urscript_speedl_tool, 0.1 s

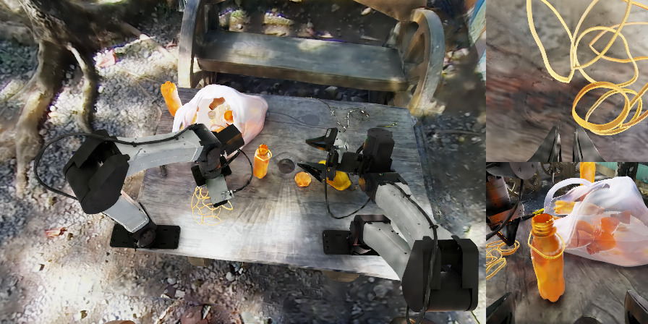R 171 715 394, -90 22 37, 38 2 92, 76. L -93 826 352, 1 100 -1, -92 1 -40, 12. Camera 878, -1 89 46, 100 1 0

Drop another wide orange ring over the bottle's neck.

speedl(in_tool([0.000, 0.000, 0.000, 0.00, 0.00, 0.00]), a=5) # right
rq_move(60) # right
speedl(in_tool([0.004, -0.003, -0.001, 0.00, 0.00, 0.00]), a=5) # left
rq_move(226) # left
